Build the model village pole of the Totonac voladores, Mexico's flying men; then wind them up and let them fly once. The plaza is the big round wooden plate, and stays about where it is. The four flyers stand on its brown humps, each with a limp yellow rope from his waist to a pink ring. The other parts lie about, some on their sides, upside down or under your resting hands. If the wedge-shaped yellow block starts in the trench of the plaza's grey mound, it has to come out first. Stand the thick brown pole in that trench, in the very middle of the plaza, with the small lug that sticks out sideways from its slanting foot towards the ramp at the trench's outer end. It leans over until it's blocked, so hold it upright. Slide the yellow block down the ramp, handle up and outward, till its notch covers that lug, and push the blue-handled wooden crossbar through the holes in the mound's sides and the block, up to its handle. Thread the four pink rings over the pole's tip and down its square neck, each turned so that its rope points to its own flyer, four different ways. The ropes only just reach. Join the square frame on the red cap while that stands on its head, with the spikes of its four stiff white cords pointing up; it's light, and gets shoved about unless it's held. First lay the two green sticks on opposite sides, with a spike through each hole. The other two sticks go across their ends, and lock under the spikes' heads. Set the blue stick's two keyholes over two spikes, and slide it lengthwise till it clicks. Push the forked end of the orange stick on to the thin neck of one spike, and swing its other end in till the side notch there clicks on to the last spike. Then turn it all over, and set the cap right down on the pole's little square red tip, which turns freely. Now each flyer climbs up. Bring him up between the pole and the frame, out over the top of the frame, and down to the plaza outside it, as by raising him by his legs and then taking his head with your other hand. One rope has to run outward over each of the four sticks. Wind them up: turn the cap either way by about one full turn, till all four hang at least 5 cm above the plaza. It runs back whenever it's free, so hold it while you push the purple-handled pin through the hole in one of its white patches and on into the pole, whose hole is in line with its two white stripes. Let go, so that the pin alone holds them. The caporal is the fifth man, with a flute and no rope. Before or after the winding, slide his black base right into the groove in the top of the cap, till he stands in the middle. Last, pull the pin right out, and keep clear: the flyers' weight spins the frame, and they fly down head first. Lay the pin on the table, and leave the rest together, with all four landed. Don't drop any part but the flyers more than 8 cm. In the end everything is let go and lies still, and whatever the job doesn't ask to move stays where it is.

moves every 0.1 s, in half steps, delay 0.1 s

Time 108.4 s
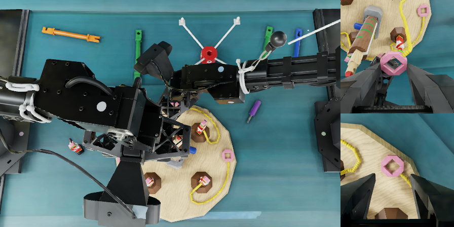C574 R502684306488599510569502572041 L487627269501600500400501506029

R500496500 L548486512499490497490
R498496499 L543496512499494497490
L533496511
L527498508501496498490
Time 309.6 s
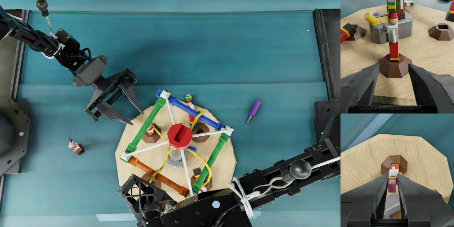C574 R486666247475596511428474565009 L478679296574516434433501425034

L515510492
L515510494499500502500
L513508498
L509506500
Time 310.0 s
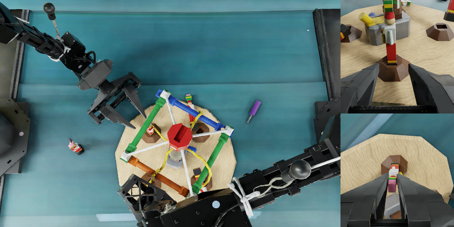C574 R486667247475596511428474565009 L479680294572516432431501427034

L506504506
L504504505
L504502505
L504502505
L503502504
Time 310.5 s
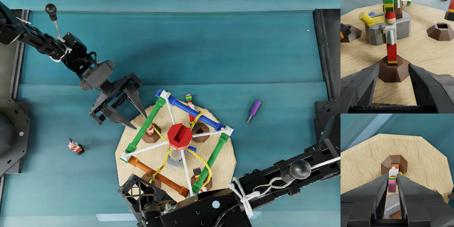C574 R486666247475596511428474565009 L480681294572516433432501427034

L503502504
hold
hold
hold
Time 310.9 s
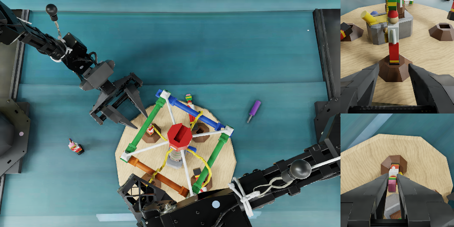C574 R486666247475596511428474565009 L480681294573516433432500426034

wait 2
R500500500500500500525 L511502488499498502500
R500498500500500500525 L523504478499494502500
R500500500500500500516 L525506470
L522506471
